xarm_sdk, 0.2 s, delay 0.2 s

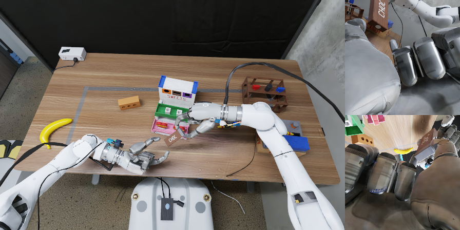R 425 -38 199, -32 52 -79, -71 -69 -17, 29, tips -63 -145 229, -61 -185 230, -28 -145 132, -7 -147 129, 13 -153 122. L 386 42 149, 47 -79 38, -79 -57 -21, 51, tips -72 138 219, -73 202 220, -33 152 123, -12 153 120, 8 159 113. Camera 157 1 848, 46 0 -89, 1 -100 0
right.set_servo_cartesian([425.3, -38.2, 199.0, -168.1, 36.0, -38.9])
right.set_gripper_position(263)
right.move_thumb(-62.6, -145.2, 229.5)
right.move_index(-61.0, -185.0, 230.4)
right.move_middle(-28.2, -145.2, 131.7)
right.move_ring(-7.2, -146.8, 129.1)
right.move_little(12.6, -152.9, 122.1)
left.set_servo_cartesian([386.2, 42.2, 148.9, -28.5, -64.4, 151.8])
left.set_gripper_position(447)
left.move_thumb(-71.6, 138.4, 219.5)
left.move_index(-73.5, 201.9, 220.2)
left.move_middle(-32.6, 151.8, 122.5)
left.move_ring(-11.6, 153.2, 120.2)
left.move_little(8.3, 159.5, 113.2)

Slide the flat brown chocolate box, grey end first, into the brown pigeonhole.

right.set_servo_cartesian([425.5, -38.2, 199.1, -168.2, 36.0, -38.9])
right.set_gripper_position(144)
right.move_index(-60.9, -184.9, 230.4)
left.set_servo_cartesian([400.4, 16.6, 158.0, -27.7, -62.9, 150.2])
left.set_gripper_position(438)
